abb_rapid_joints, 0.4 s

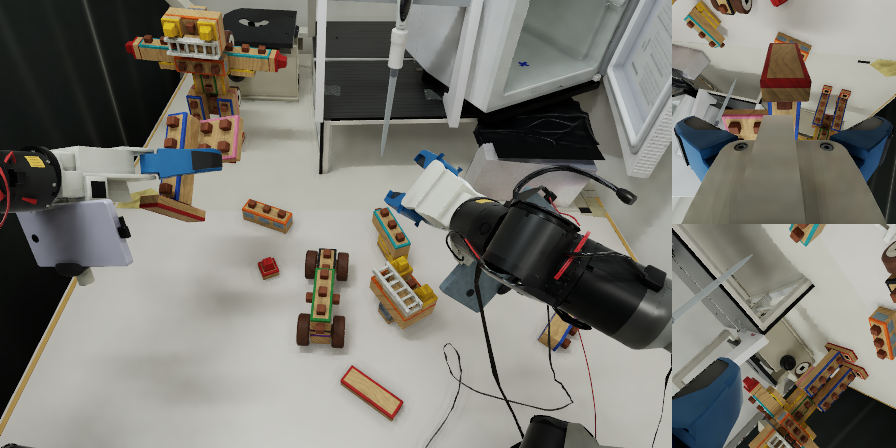R joints 51 56 -53 -43 57 -34, 323 -152 272, 83 8 -55, -49 58 -65, 47. L joints -10 62 -63 -17 51 -42, 346 175 266, 65 -40 -64, 22 91 -34, 29. Camera -136 -16 705, 66 -5 -75, -3 -100 5
T_ROB_R: MoveAbsJ [51.0,56.1,-53.4,-43.4,56.8,-33.7], vmax, fine, tool0;
T_ROB_R: g_MoveTo 46.8;
T_ROB_L: MoveAbsJ [-10.5,61.8,-63.0,-17.1,51.0,-41.6], vmax, fine, tool0;
T_ROB_L: g_MoveTo 29.2;

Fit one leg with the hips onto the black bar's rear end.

T_ROB_R: MoveAbsJ [35.1,58.7,-65.1,-20.1,61.9,-67.3], vmax, fine, tool0;
T_ROB_R: g_MoveTo 47.1;
T_ROB_L: MoveAbsJ [-11.9,55.9,-58.5,-11.2,51.1,-27.9], vmax, fine, tool0;
T_ROB_L: g_MoveTo 0.0;
